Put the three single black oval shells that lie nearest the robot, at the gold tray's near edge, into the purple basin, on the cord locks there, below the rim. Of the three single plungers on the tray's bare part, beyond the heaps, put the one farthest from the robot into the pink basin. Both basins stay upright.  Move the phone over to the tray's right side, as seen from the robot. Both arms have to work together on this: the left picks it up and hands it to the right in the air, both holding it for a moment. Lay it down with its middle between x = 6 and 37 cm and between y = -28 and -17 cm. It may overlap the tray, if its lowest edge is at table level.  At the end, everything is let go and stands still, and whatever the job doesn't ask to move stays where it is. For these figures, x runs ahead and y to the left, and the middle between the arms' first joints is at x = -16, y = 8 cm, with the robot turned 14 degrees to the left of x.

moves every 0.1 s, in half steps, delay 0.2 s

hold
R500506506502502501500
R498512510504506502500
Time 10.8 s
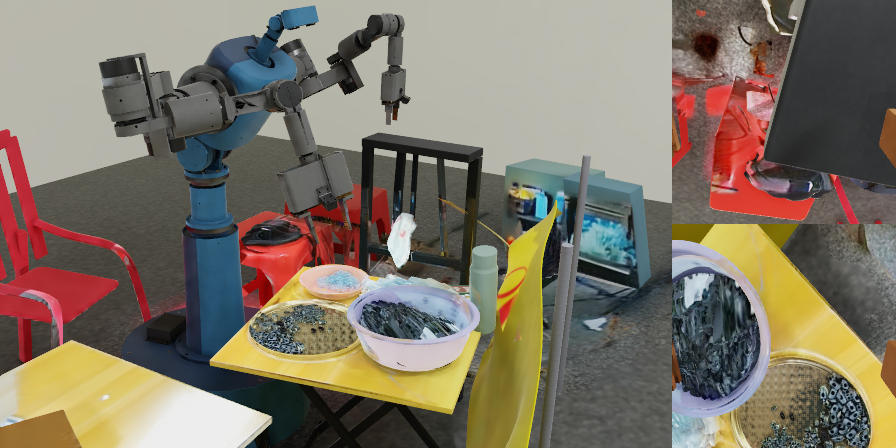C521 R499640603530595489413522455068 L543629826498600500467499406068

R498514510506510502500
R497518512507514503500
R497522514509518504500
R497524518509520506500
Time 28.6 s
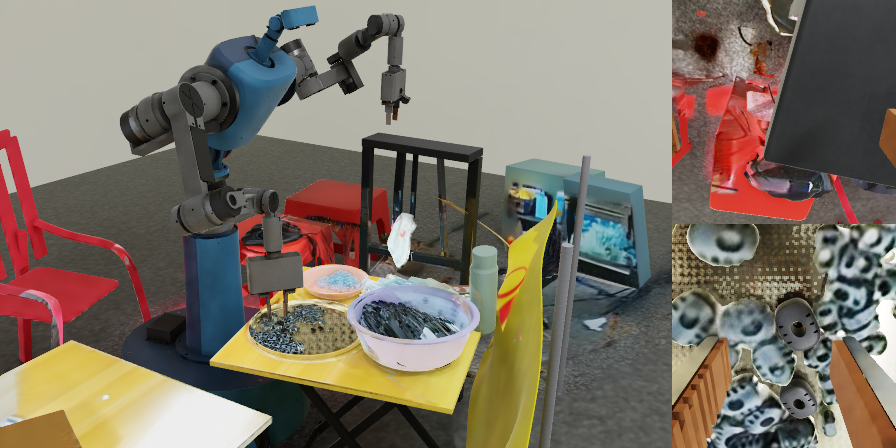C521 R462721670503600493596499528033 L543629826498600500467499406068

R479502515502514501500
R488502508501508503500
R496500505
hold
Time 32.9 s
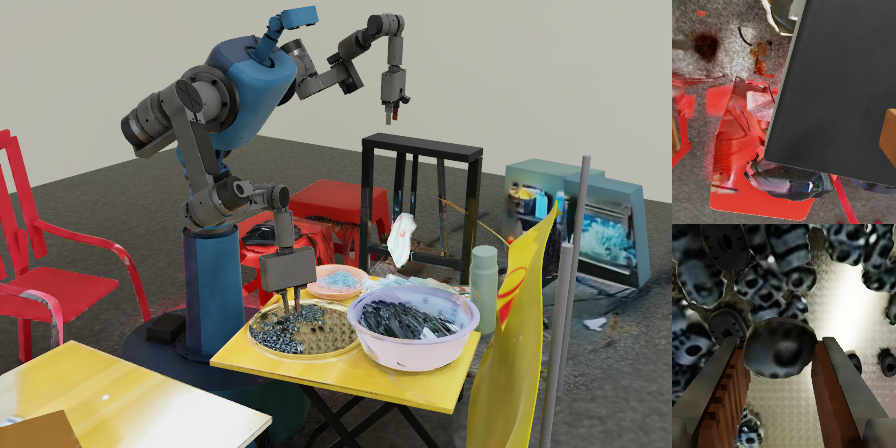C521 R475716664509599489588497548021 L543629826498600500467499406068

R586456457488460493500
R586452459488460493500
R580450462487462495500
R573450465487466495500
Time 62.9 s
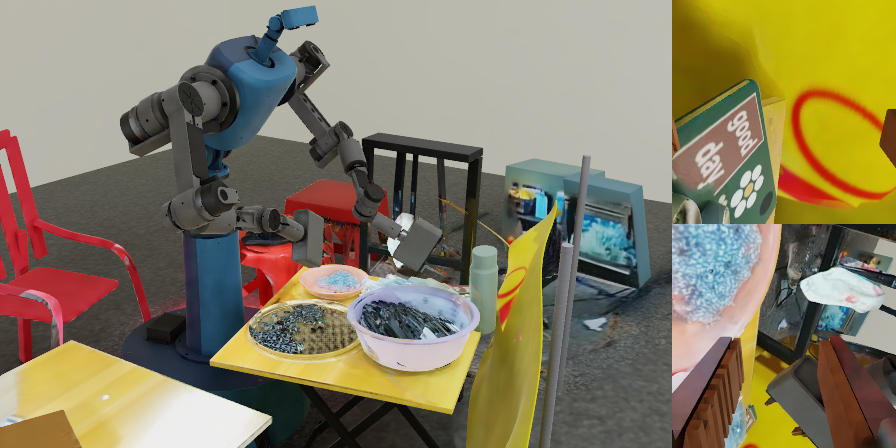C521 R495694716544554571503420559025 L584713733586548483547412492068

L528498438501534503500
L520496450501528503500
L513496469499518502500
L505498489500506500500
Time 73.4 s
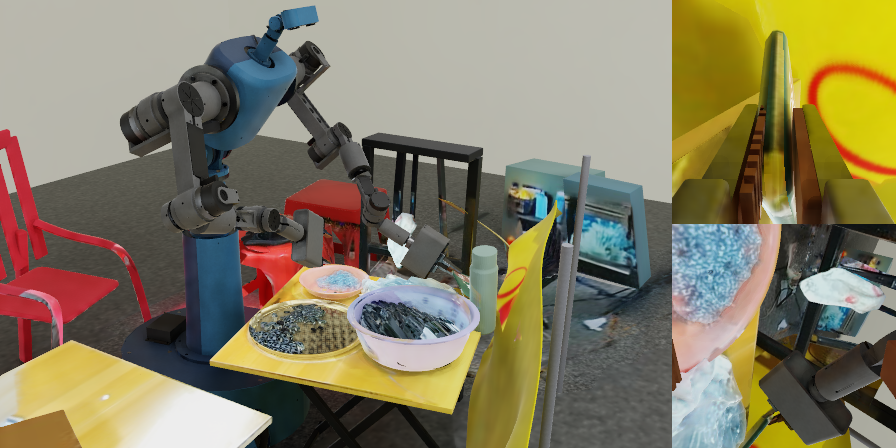C521 R495694716544554571503420559068 L589718731584546470543411485008

L503488499500496500495
L502488501500494500495
L503488499500494500495
L503488499501496498495
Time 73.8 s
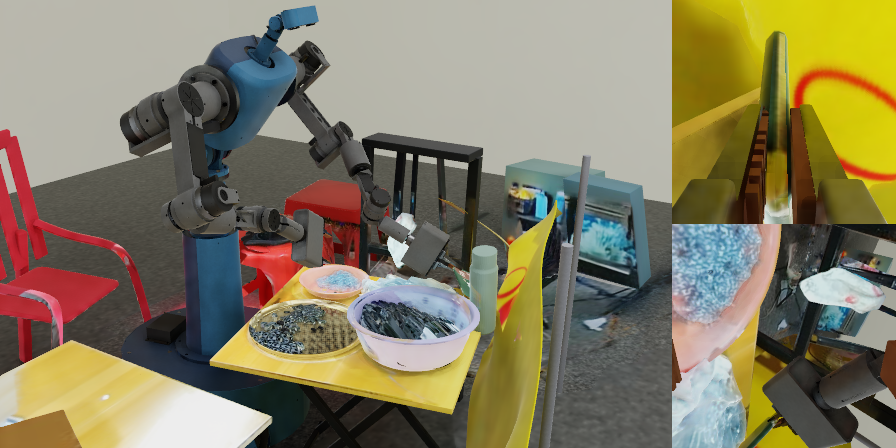C521 R495694716544554571503420559068 L589716731585546473544411487006

L503490499499496497496
L503492499
L501492498500496500496
L500494500
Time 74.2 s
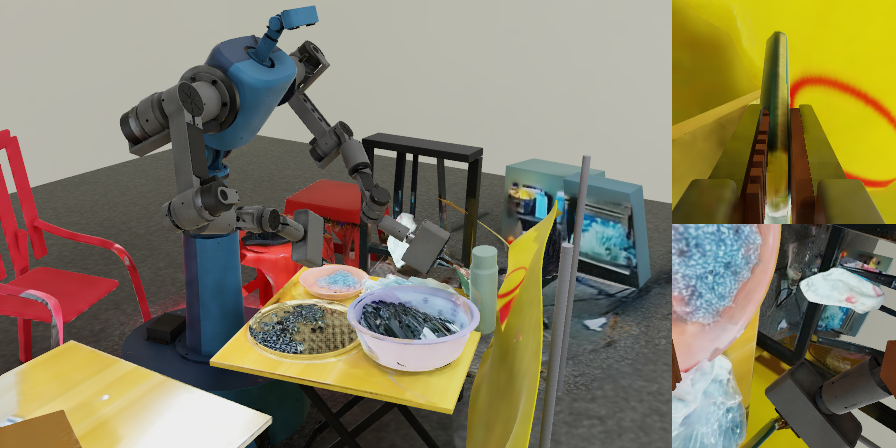C521 R495694716544554571503420559068 L590714731586545476543411487006

L501494498
L502494501499498502496
L502494501
L502494501500496500496
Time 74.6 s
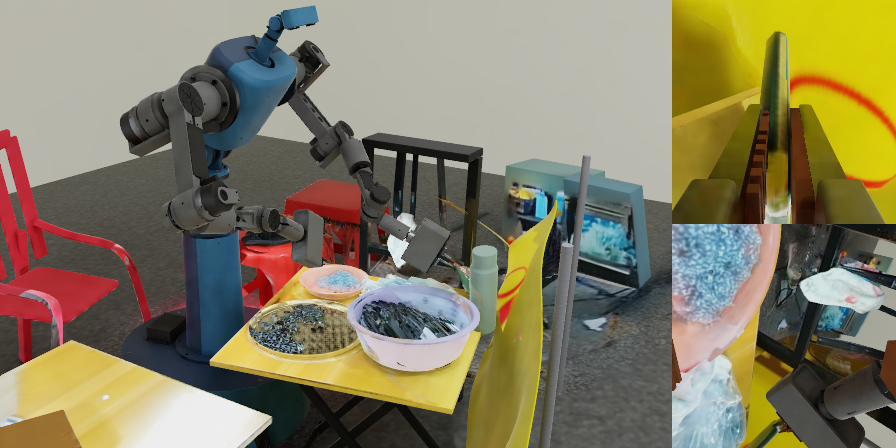C521 R495694716544554571503420559068 L590712731586545478544411488006

L500496500
L499496497
L503494499
L501494498500498500496
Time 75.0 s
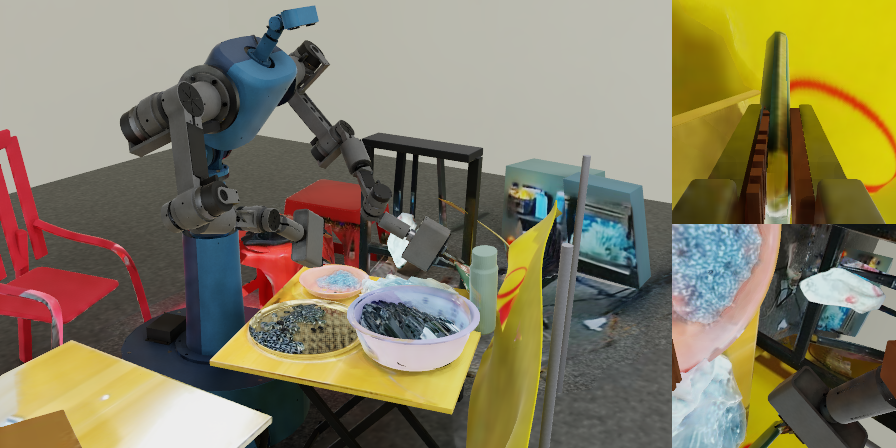C521 R495694716544554571503420559068 L590711731586546479544411489006

L502496501
L500496500500496500496
L500496500
L501494498
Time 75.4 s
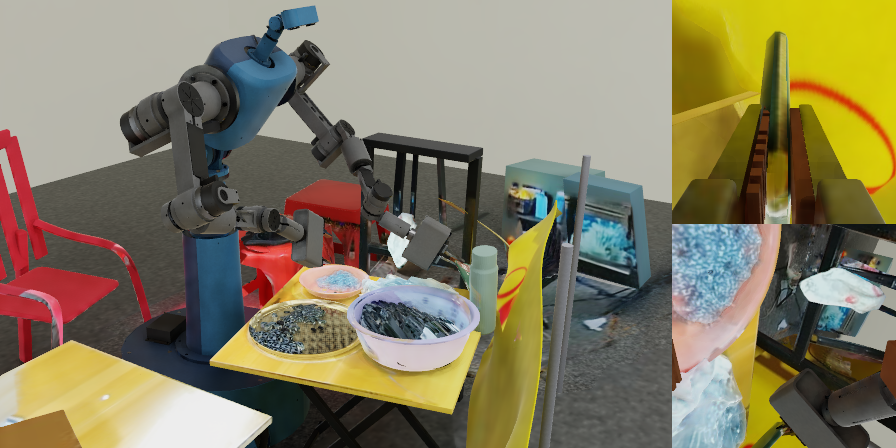C521 R495694716544554571503420559068 L590710731587546481545411489006

L502494501
hold
hold
hold
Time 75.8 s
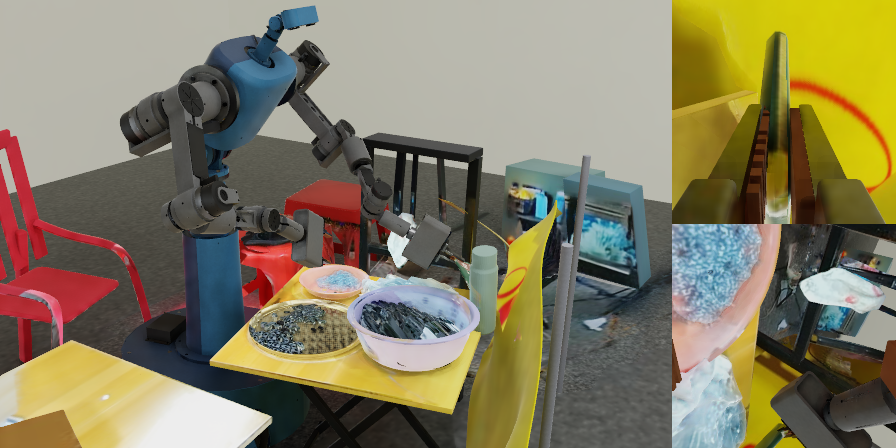C521 R495694716544554571503420559068 L590709731587546481545411490006

hold
R499502497
R497506490504502502500
R498510480506504502500
R497516466507506503500
R492518456509510504500
R490522446509512504500
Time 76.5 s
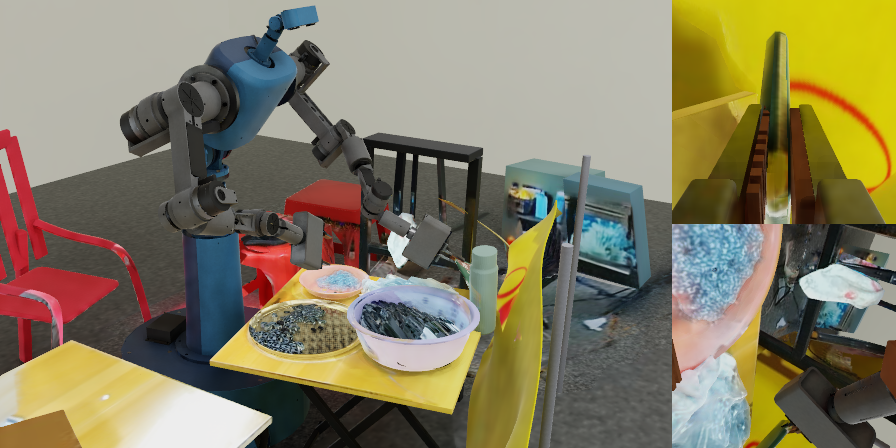C521 R494695713545552572505418556068 L590709731587546481545411490006

R485524436512510503500
R479524424514512503500
R472520415513512505500
R467516411513512505500
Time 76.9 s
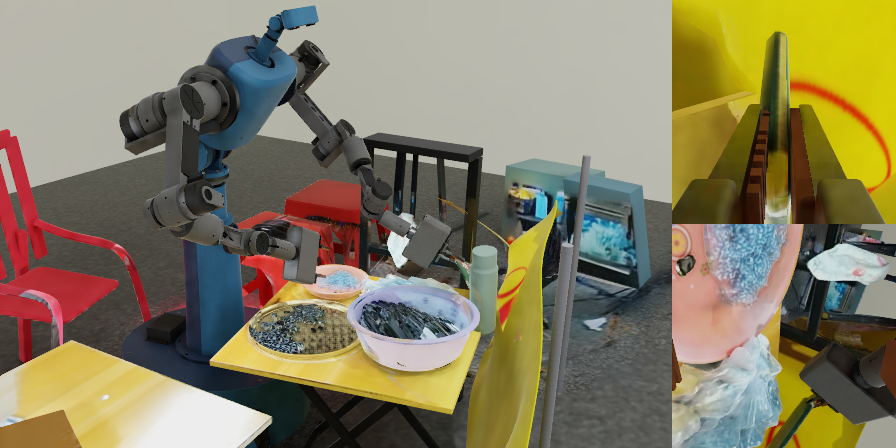C521 R492699701550547573511413548068 L590709731587546481545411490006

R461512404514512503500
R456504400516514504500
R448498395516512504500
R442490394514510503500
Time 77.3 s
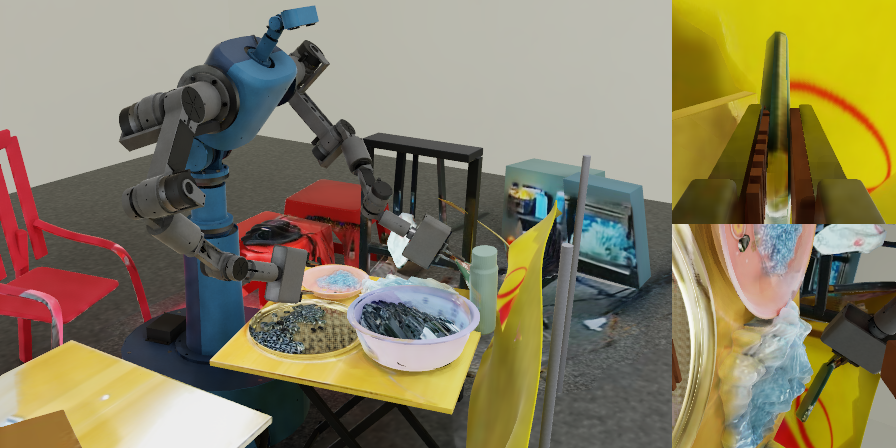C521 R484701682555540573518409536068 L590709731587546481545411490006

R438482397512510503500
R435472400514508503500
R432464401514506503500
R432456407513506501500
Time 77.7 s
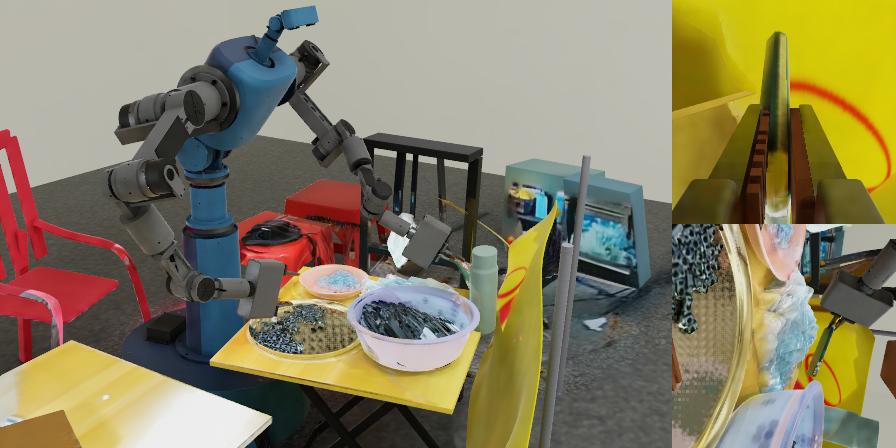C521 R472698660560533573523406524068 L590709731587546481545411490006

R435452415512504503500
R438450423512502503500
R443446434510502502500
R448448442507502503500
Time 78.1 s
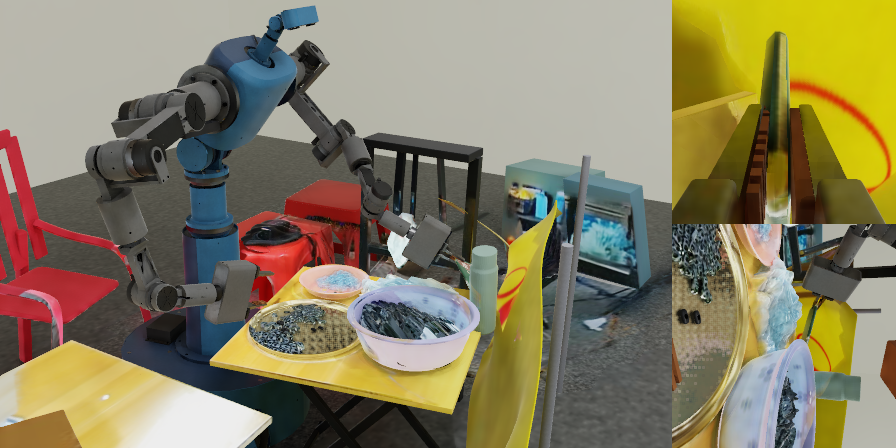C521 R458688641563526574525404513068 L590709731587546481545411490006

R454448449508500501500
R461456458508500501500
R468464467
R477472478504500502500
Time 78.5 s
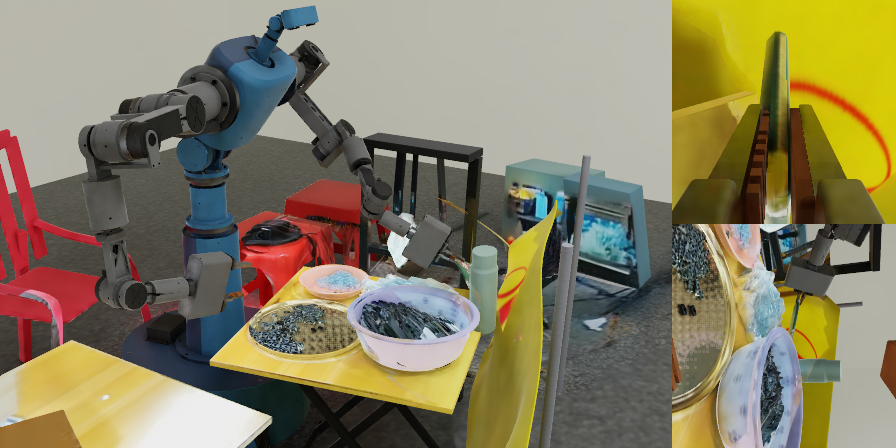C521 R448676629563521575526404506068 L590709731587546481545411490006

R488484487
R495496496
hold
hold
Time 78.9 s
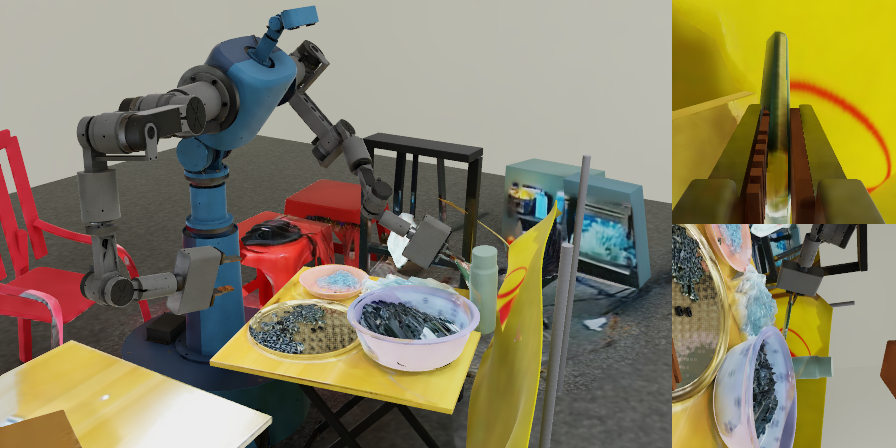C521 R444671625563520575526404504068 L590709731587546481545411490006

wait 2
L491496496499500497496
L469482492498502488496
L444460484496506479496
L426434481490508472496
L421416483484508470496
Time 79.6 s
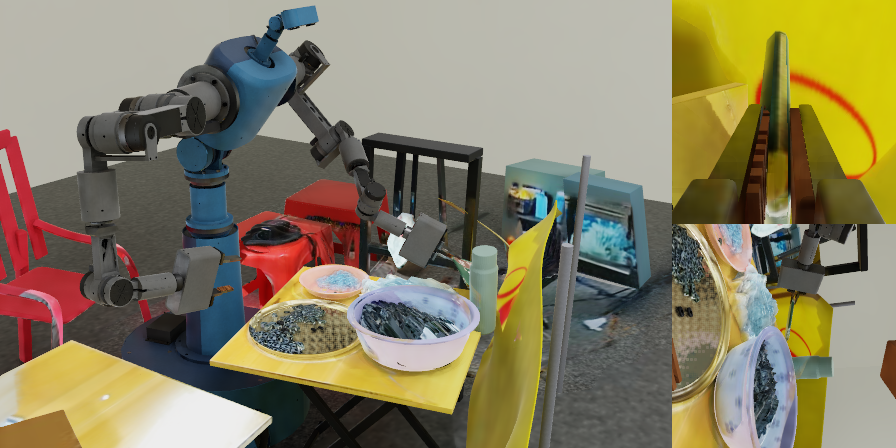C521 R443671625563520575527404504068 L586706730590540480539408491006

L430416491480504475496
L455446499484502485496
L483478500494502493496
hold
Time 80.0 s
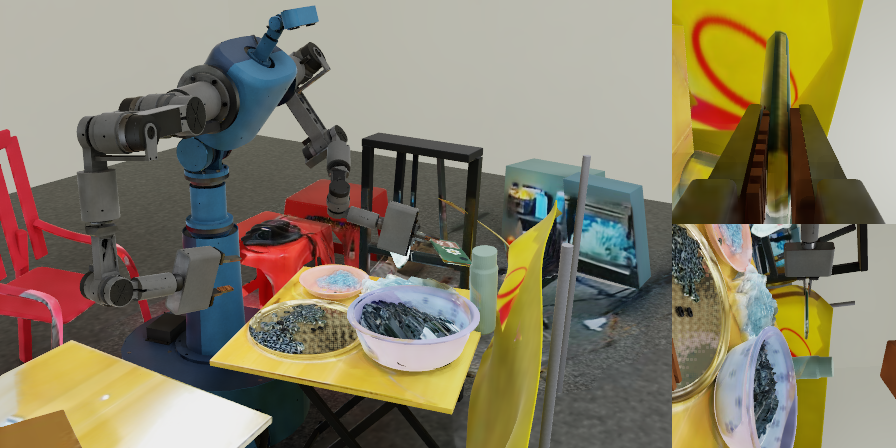C521 R443671625563520575527404504068 L570690726594519472520402501006

hold
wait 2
L484504481500506500496
L437512427501524503496
L372516364502546505496
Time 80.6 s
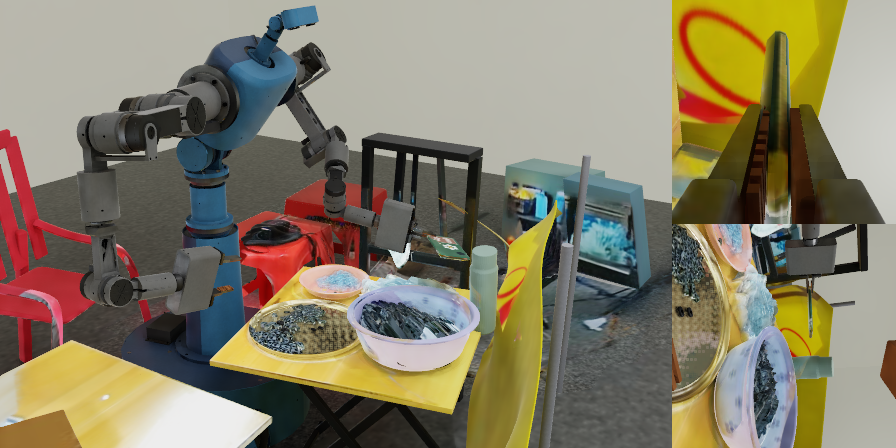C521 R443671625563520575527404504068 L569688726594517471518402502006

L308508318500564504496
L262494306498574504496
L231472313496578500496
L229456344494572498496
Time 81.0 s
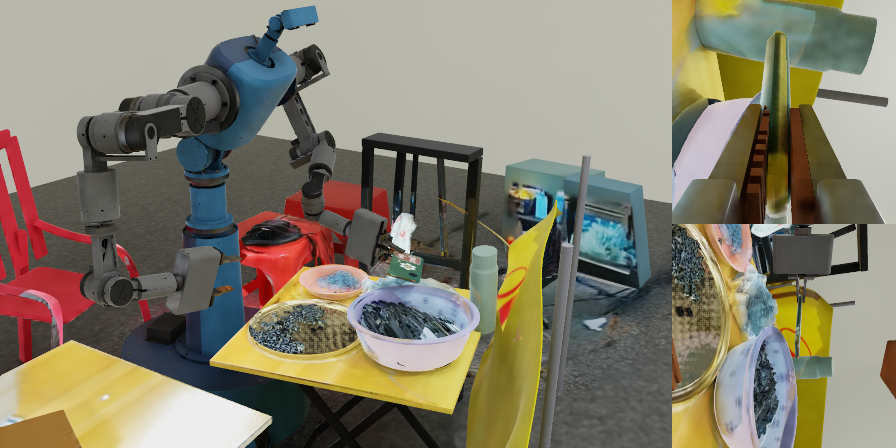C521 R443671625563520575527404504068 L538690695576520438520402493006

L257446381495562496496
L308444415493548495496
L386462456495528496496
L458486485498510499496
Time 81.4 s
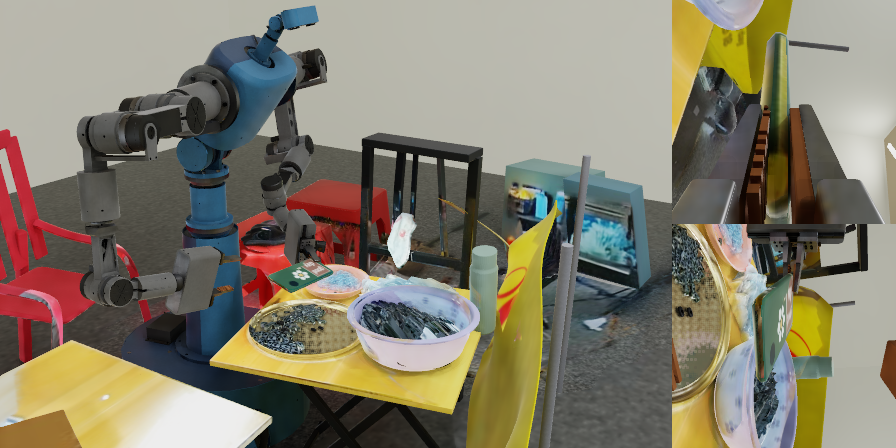C521 R443671625563520575527404504068 L484681665536516408513402488006

L493498497
hold
hold
hold
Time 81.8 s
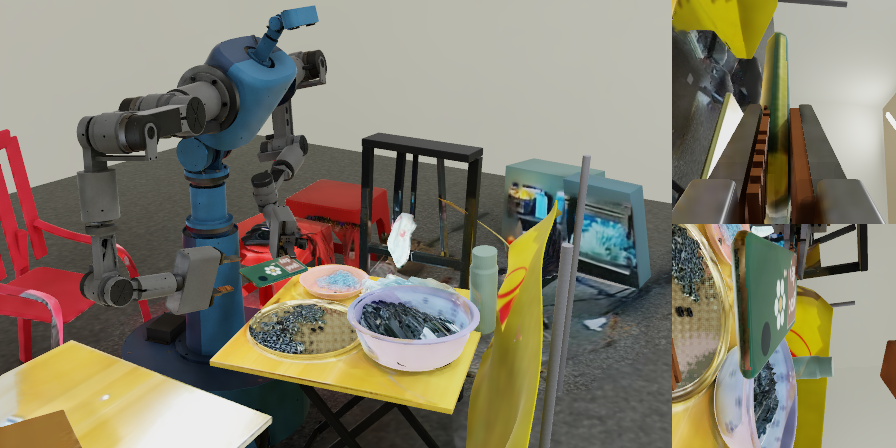C521 R443671625563520575527404504068 L474678661529514405511401488006

R510502506502504496500
R536510523507516488500
R556524538512532481500
R558534543512542481500
R545536538511540489500
R524528525508526497500
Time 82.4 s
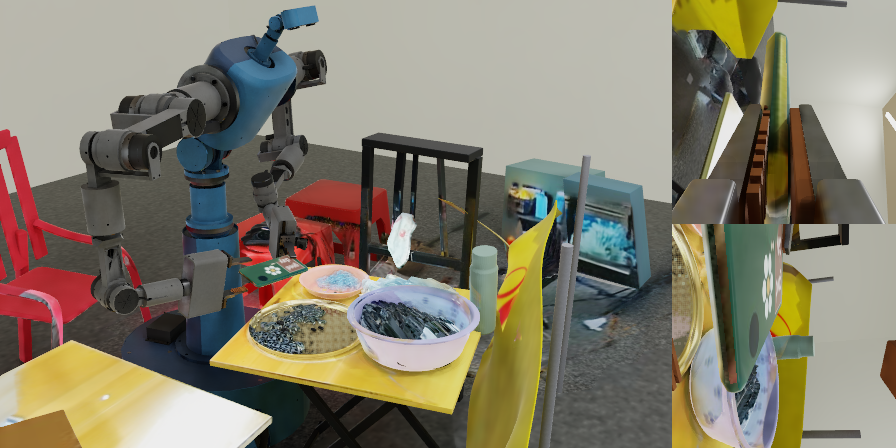C521 R452675630576509564516401496068 L474678661529514405511401489006

R508512512503510499500
hold
hold
hold
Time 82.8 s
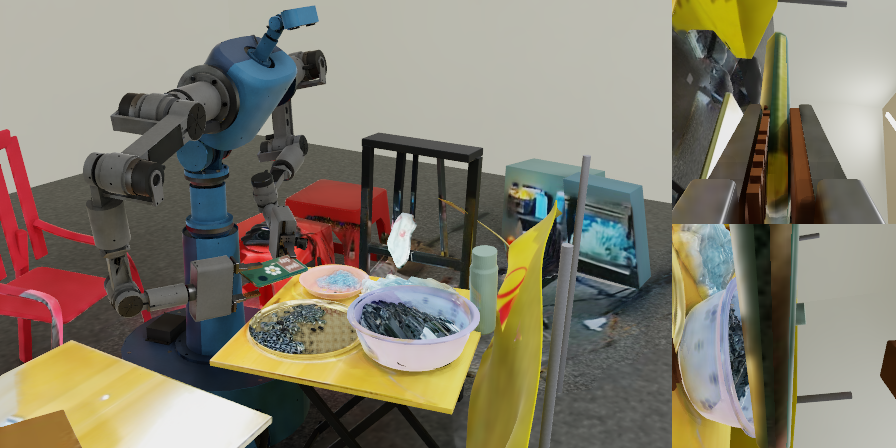C521 R456679634585504552511401490068 L474678661529514405511401489006

hold
R500500500500500500460
R500500500500500500460
R500500500500500500460
R500500500500500500472
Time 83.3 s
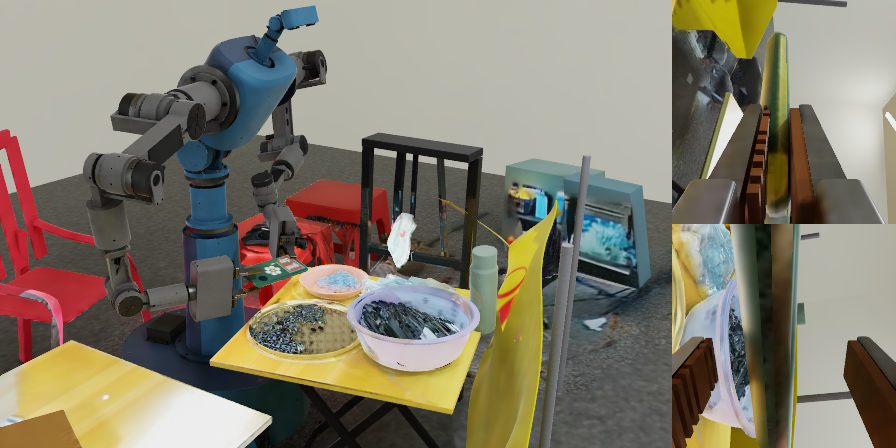C521 R456679634585504552511401490036 L474678661529514405511401489006

R500500500500500500495
R500500500500500500495
R500500500500500500495
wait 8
L500500500500500500540
L500500500500500500540
L500500500500500500537
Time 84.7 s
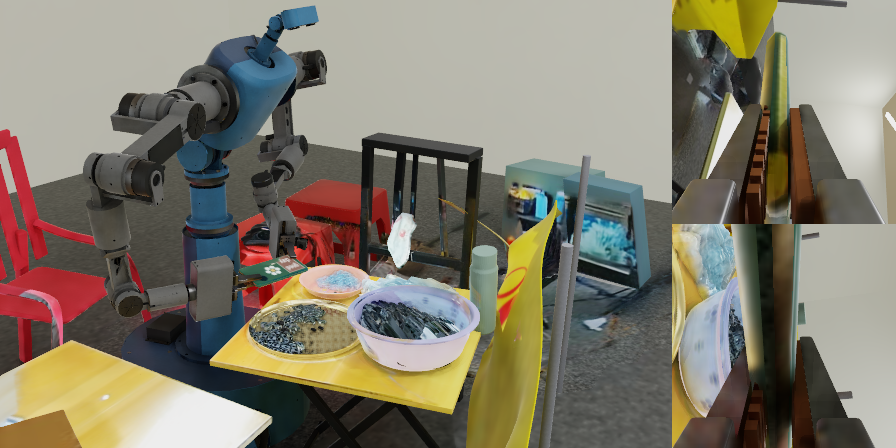C521 R456680635585504552511401490006 L474678661529514405511401489014

L500500500500500500515
hold
hold
hold
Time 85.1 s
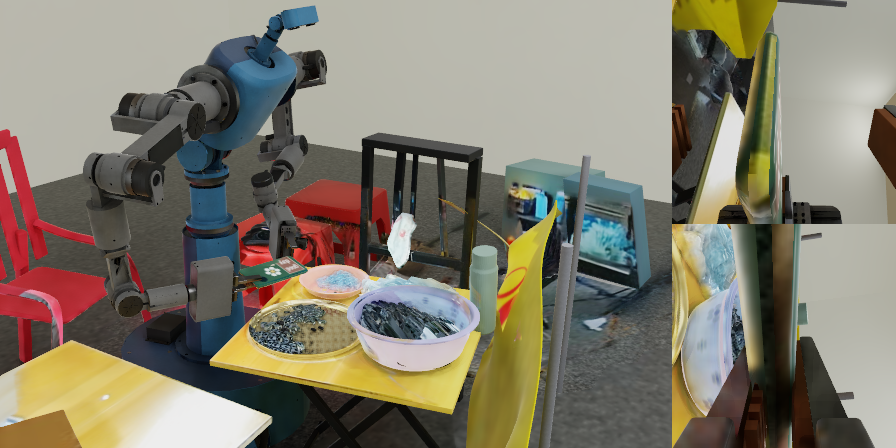C521 R456680635585505552511401490006 L474678661529514405511401489060

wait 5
L507498509
L519492532
L528490548
L522490541
L510498519
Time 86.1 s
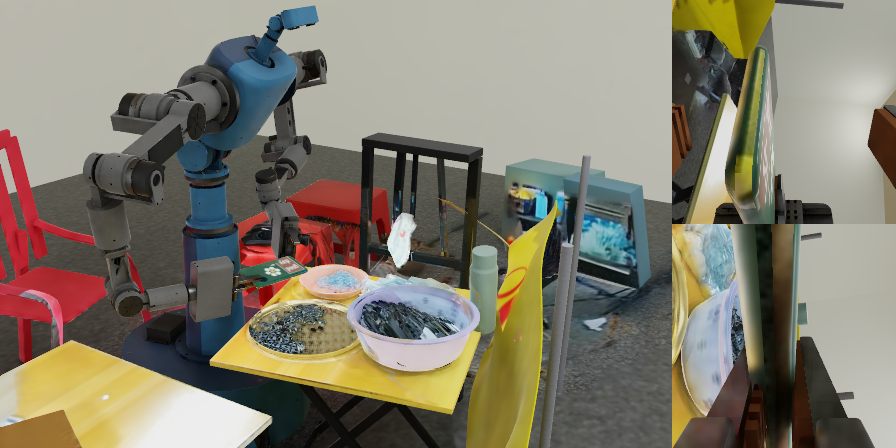C521 R456680635585505552511401490006 L476676665529514405511401489060

L503502503
hold
hold
hold
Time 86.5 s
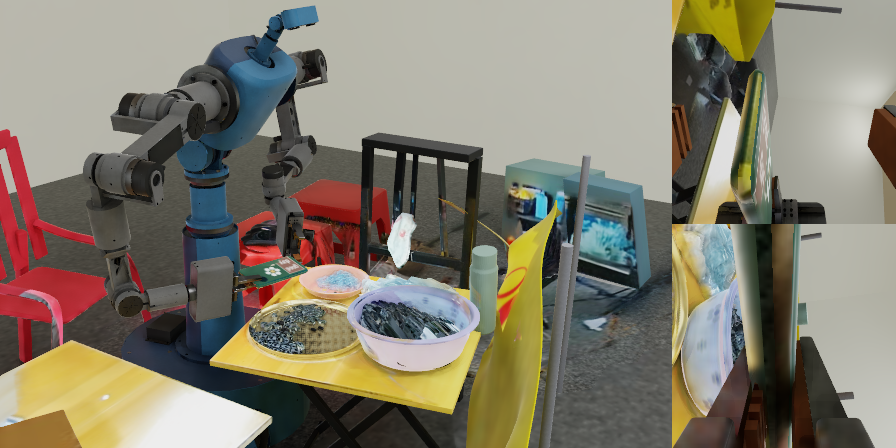C521 R456680635585505552511401490006 L478675669529514405511401489060

hold
R512518487497504501495
R541566452487514505495
R576612414478524512495
R599632389474532515495
R604622383477536514495
R591594399484532513495
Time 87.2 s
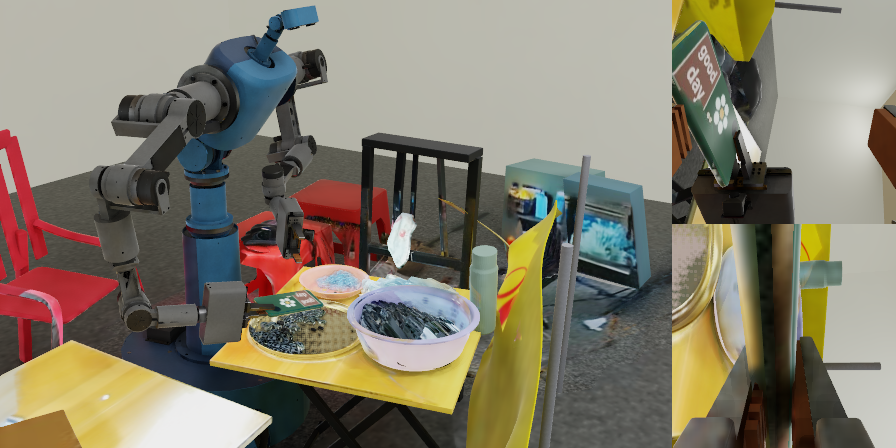C521 R467697621591516539518402500006 L478675669529514405511401489060

R560554438493520508495
R526518478497508503495
R504502495
hold
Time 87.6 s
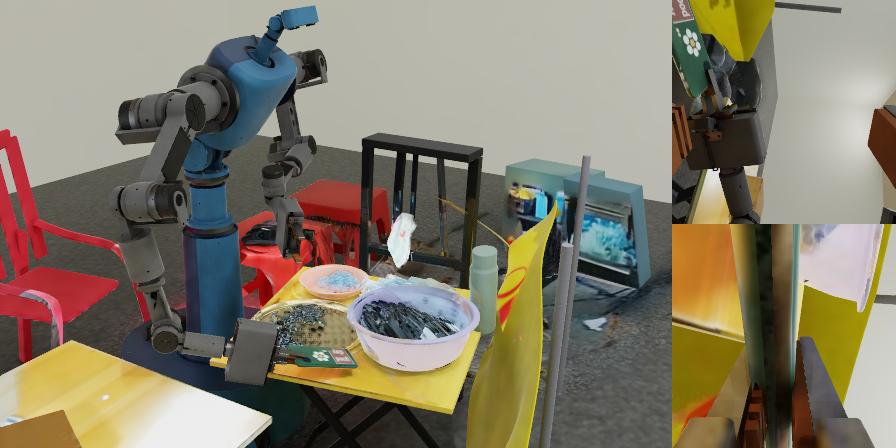C521 R483714603595526518526404506006 L478675669529514405511401489060

hold
hold
R500510500
R500518500
R500520500
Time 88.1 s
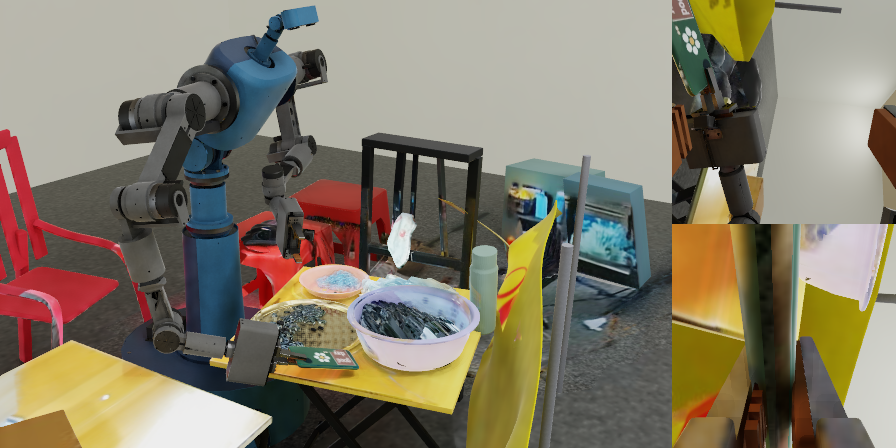C521 R483714603595527518526404506006 L478675669529514405511401489060

R501520503
R499522502500498500514
R499522502500498500509
R498524504501500498510
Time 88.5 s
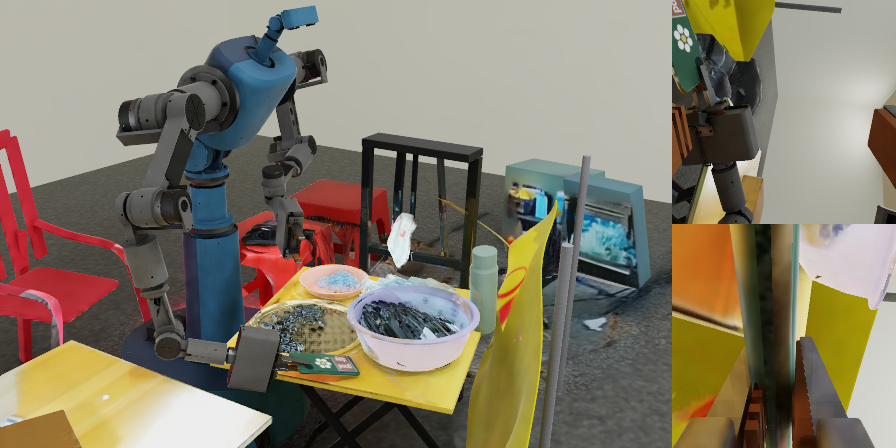C521 R484718602595526518526404506009 L478675669529514405511401489060

R497524503501500498506
R497524501500500500510
R497522501500500500509
R487516499
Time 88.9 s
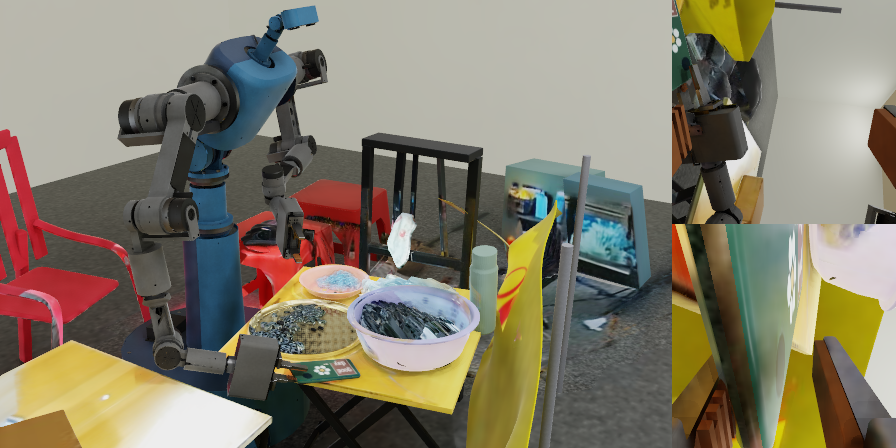C521 R483723602595526518525403506025 L478675669529514405511401489060

R477510499
R483504500
R483502500
R478502495
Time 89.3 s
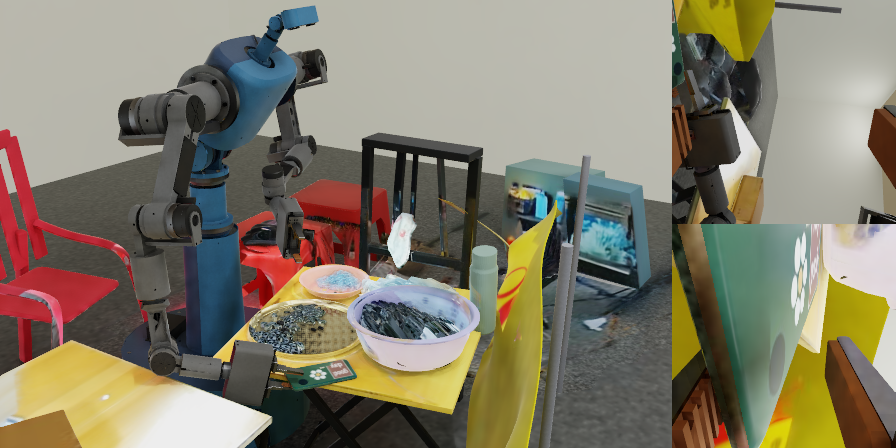C521 R480726602595525518525403506030 L478675669529514405511401489060

R480502496
R482500497499500502505
R482498497499500502505
R483496495
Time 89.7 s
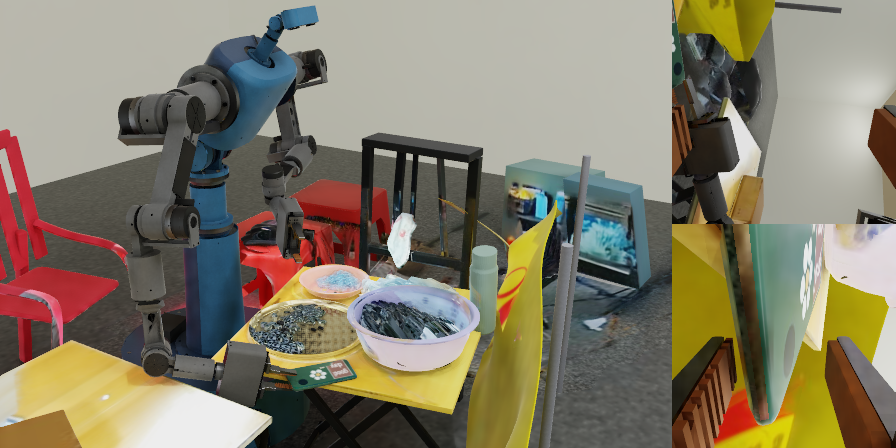C521 R476726602595525518525403506032 L478675669529514405511401489060

R486498497
R489488495500500500511
R490478498500500500511
R493480497
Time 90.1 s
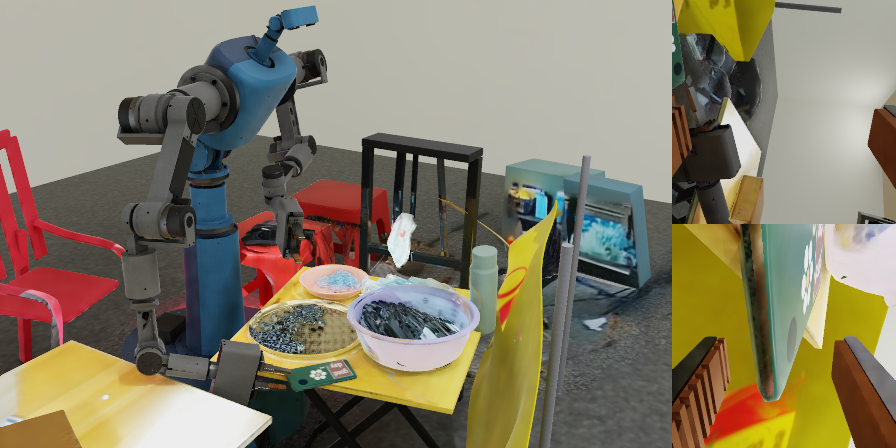C521 R473725601595526519525403506039 L478675669529514405511401489060

R493478497500500500512
R493476497500500500512
R493480495
R495490496
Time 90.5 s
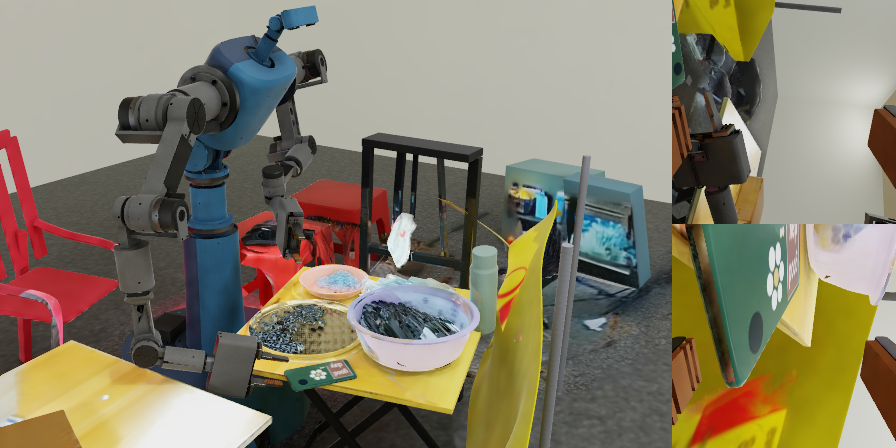C521 R472720601595525519525403505056 L478675669529514405511401489060

hold
hold
hold
hold
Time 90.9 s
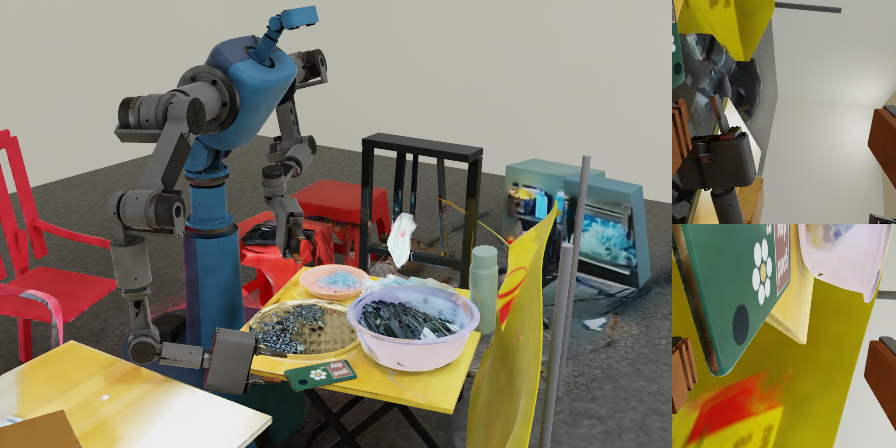C521 R471718600595525519525403505057 L478675669529514405511401489060

hold
hold
hold
hold
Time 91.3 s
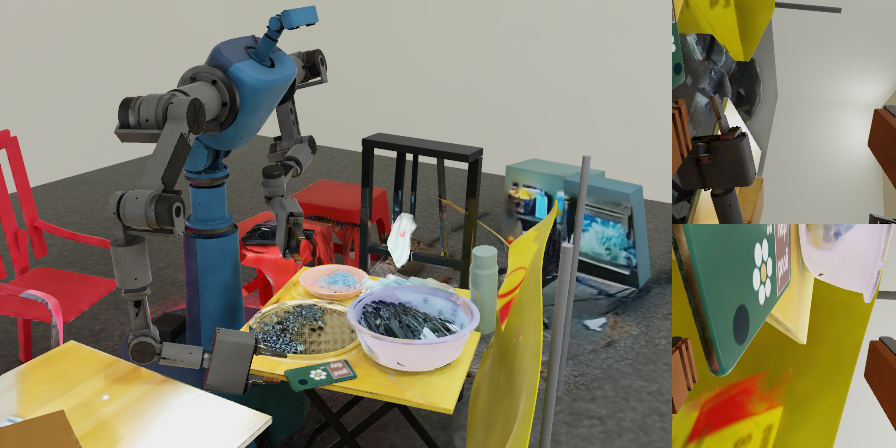C521 R471718600595525519525403505057 L478675669529514405511401489060

hold
hold
hold
hold
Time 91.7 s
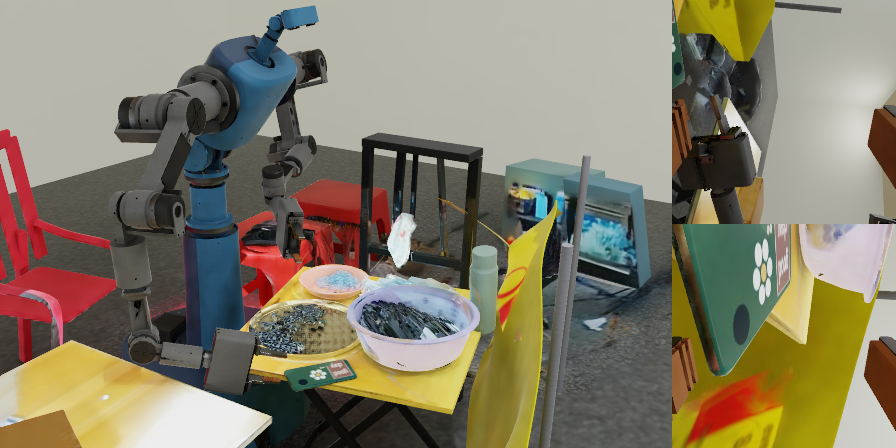C521 R471718600595525519525403506057 L478675669529514405511401489060

hold
hold
hold
hold
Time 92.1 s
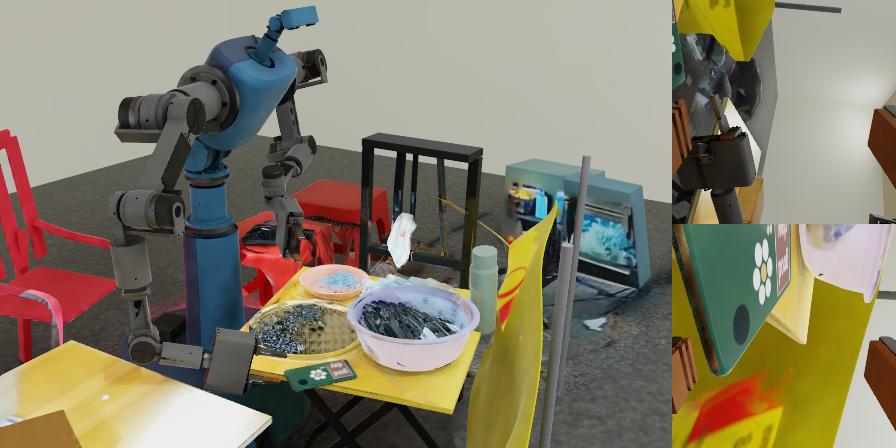C521 R471718600595525519525403506057 L478675669529514405511401489060

done
